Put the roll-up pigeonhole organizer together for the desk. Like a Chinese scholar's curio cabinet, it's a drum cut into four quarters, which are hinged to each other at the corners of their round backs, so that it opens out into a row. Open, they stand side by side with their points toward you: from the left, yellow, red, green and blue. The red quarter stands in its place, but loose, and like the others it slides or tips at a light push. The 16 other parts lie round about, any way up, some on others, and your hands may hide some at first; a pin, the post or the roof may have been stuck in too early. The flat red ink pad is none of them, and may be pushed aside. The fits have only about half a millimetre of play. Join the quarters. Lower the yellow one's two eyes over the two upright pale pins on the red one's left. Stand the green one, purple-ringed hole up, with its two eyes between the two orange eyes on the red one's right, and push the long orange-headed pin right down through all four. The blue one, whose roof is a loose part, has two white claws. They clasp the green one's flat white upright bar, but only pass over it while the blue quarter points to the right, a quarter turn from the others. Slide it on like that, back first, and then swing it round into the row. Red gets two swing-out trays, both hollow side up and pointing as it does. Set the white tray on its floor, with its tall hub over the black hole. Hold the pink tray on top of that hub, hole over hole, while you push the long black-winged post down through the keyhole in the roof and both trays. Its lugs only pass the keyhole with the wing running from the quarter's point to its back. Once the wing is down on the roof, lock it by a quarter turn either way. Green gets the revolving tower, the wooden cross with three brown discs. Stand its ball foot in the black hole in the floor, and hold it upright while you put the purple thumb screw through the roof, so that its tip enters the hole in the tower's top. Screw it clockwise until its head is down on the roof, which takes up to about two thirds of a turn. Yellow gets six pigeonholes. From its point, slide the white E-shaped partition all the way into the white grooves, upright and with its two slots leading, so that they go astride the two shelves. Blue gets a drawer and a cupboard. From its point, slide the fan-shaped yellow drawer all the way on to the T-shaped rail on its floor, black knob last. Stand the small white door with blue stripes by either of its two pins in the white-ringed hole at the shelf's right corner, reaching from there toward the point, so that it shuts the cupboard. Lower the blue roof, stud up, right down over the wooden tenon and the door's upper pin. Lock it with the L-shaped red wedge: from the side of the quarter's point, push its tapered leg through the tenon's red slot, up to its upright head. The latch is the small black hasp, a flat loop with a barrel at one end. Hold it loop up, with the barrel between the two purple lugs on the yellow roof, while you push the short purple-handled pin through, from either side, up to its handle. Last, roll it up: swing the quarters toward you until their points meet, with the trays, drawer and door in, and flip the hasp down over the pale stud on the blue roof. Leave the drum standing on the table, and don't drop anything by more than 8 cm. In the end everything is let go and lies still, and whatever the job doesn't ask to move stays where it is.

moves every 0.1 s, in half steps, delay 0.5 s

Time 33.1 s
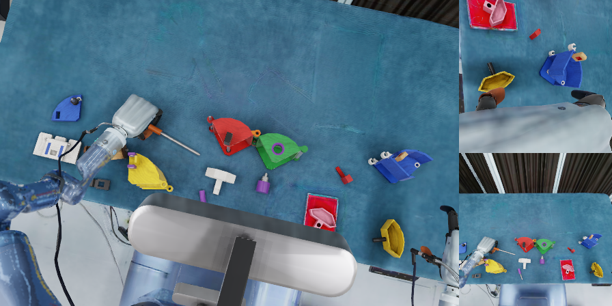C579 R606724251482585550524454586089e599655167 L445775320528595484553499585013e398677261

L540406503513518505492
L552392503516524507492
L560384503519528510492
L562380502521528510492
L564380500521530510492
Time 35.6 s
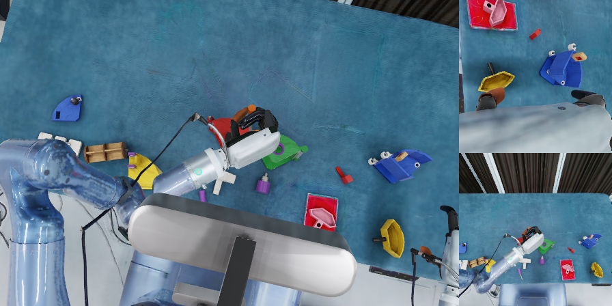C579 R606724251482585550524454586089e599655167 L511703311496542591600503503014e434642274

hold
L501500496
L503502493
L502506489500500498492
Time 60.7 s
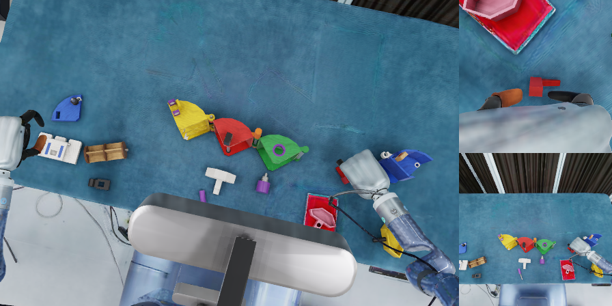C579 R575766285500600501445499583033e595668212 L395720304548580536498460592017e368650226

R497502497
R497502497
hold
hold
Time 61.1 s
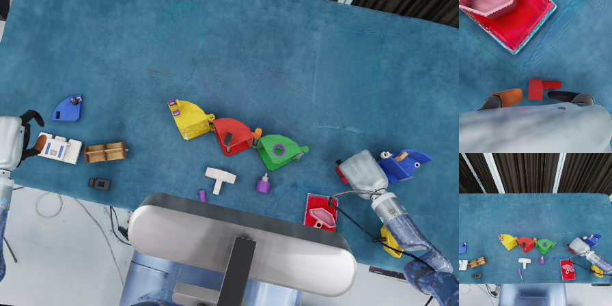C579 R575768285500600501444499583033e594670213 L395720304548580536498461592017e368650226

hold
hold
hold
hold
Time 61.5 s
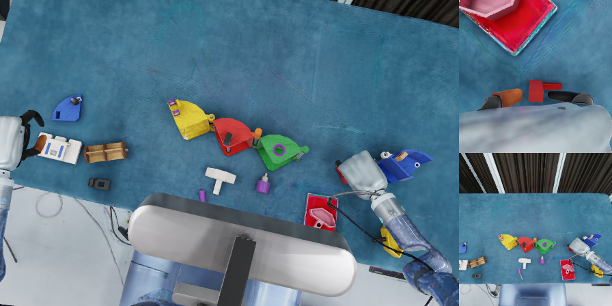C579 R574769285500600501444499583033e594671213 L395720304548580536498461592017e368650226

R500500500502500502467
R500500500502500502467
R498500500500500500487
R498500500500500500487
R500500502500500500487
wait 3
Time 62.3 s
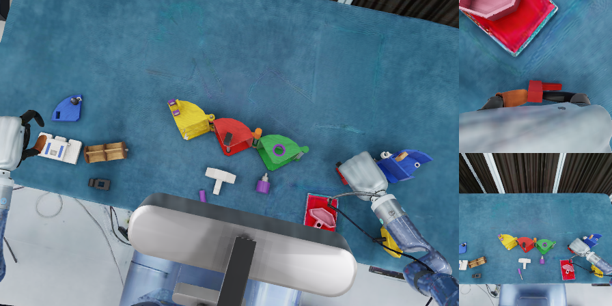C579 R574769285499600501444498583016e594672212 L395720304548580536498461592017e368650226

hold
hold
hold
hold
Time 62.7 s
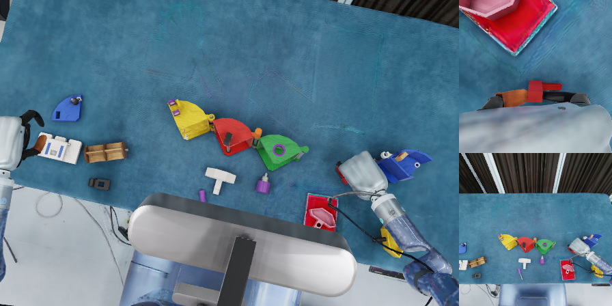C579 R574769285499600501445498583016e594671212 L395720304548580536498461592017e368650226

R500492500
R502482500
R507474496500504498490
R511472495502508498490
R515478486500514502490
R522484479498520502490
R531490466498530500490
R537492457500540502490
R540500450499544504490
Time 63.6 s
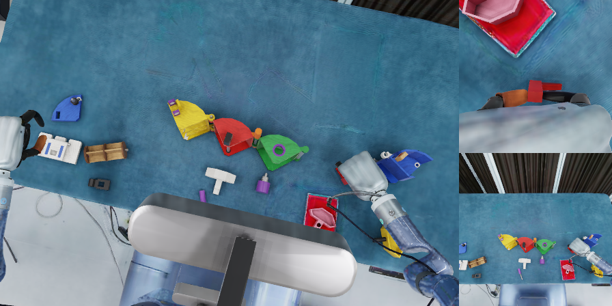C579 R574765284499600501445498583016e595668211 L395720304548580536498461592017e368650226

R536502453497542505490
R525502468499530504490
R521504477499524504490
R518506480500520502490
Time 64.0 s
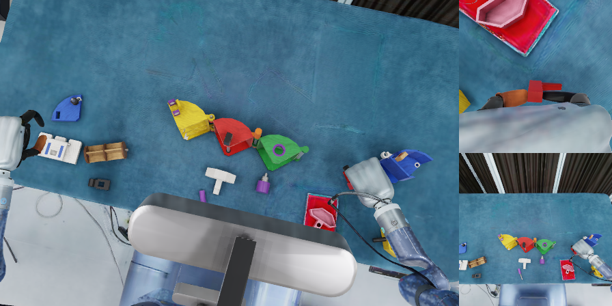C579 R577762279500600502457498590017e598666204 L395720304548580536498461592017e368650226

R512506481500516502490
R509510486500512502490
R506512490500510502490
R506512490498508500490
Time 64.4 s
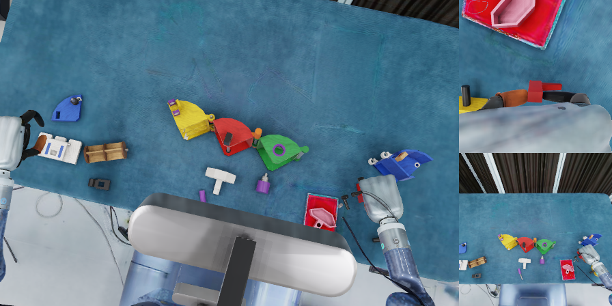C579 R583763271500600502480498598017e600667193 L395720304548580536498461592017e368650226

R506508492
R503510495
R501512496
R501514496500502500490
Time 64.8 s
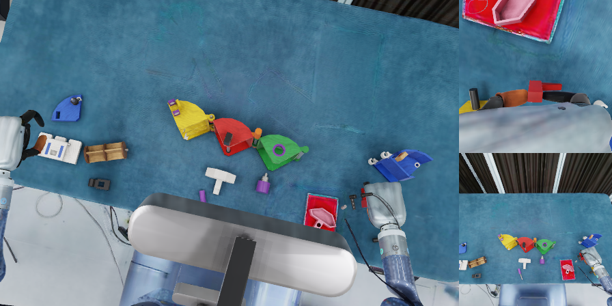C579 R585765268499600502490498599017e600670191 L395720304548580536498461592018e368650226

R502510498
R502504498
hold
hold
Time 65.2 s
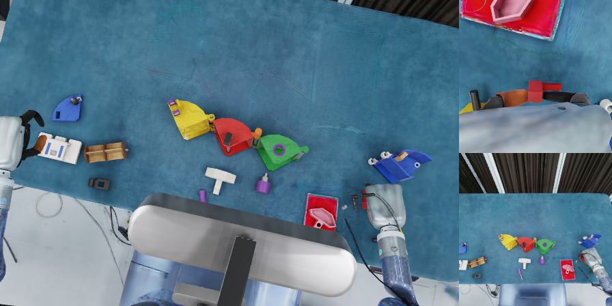C579 R586766268499600501492499600017e600671190 L395720304548580536498461592018e368650226

hold
hold
R502504498500500502490
R502506498
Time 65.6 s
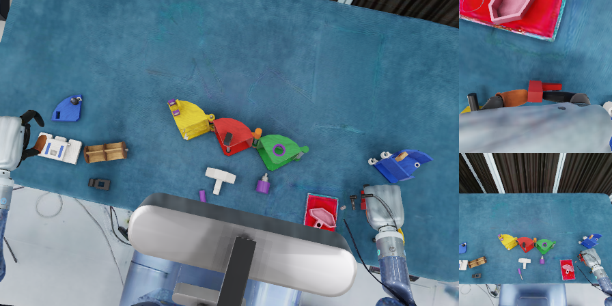C579 R586768267499600501492498600017e599673190 L395720304548580536498461592018e368650226

R502510498
R498510498
R498506498
R498504498
R500500500
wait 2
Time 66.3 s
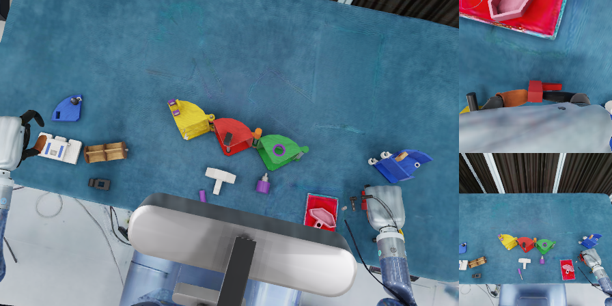C579 R587769267499600502492498600017e599673190 L395720304548580536498461592018e368650226

hold
hold
R500500500500500500525
R500500500500500500525
R500500500500500500516
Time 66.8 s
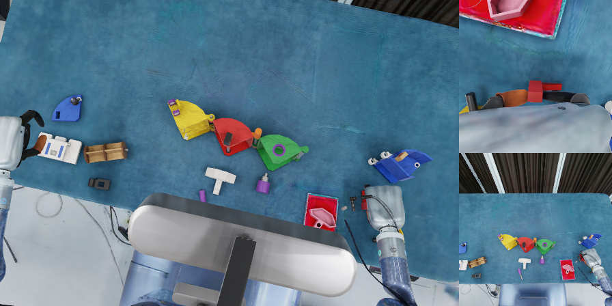C579 R587769267498600502492498600017e599674190 L395720304548580536498461592018e368650226

R500500500502500500506
hold
hold
hold
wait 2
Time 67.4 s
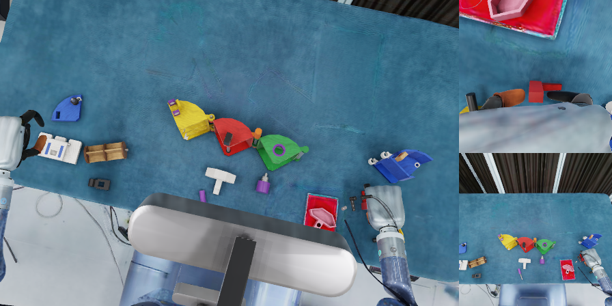C579 R587769267498600502492498600030e599674190 L395720304548580536498461592018e368650226

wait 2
R500482500500500500507
R500464500500500500507
R508442508497504503506
R511432514495508507500
R515410531494516518500
R516400544487522525500
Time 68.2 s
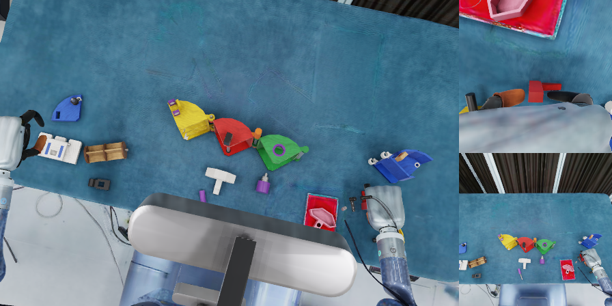C579 R586768267498600502492497600031e599673190 L395720304548580536498461592018e368650226

R520398553488524527500
R516408552488526527500
R516430542493526522500
R513442540498526519500
